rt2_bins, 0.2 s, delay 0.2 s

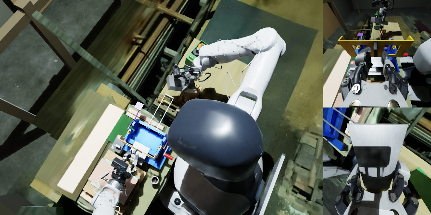R 308 -390 149, 29 49 -82, 59 -77 -26, 93. L 320 99 249, 3 -98 -20, -100 -3 0, 26. Camera 150 125 1337, 15 -27 -95, -87 -50 0

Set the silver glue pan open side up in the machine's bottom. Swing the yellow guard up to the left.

0 141 158 155 151 129 128 144 130 156 141 124 122 133 190
